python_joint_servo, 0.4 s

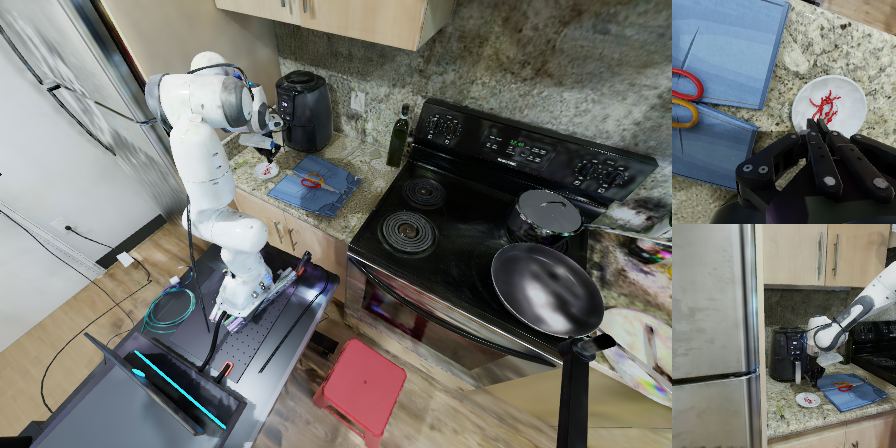R joints 5 8 20 -130 -5 138 16, 482 231 86, 0 1 -100, -19 98 1, 7. Camera -260 -488 881, 54 27 -80, 44 -90 -1
arm.servo_j([0.089, 0.144, 0.357, -2.261, -0.079, 2.410, 0.272])
arm.gripper.move(0.007)

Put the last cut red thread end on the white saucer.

arm.servo_j([0.133, 0.261, 0.353, -2.216, -0.155, 2.470, 0.373])
arm.gripper.move(0.000)
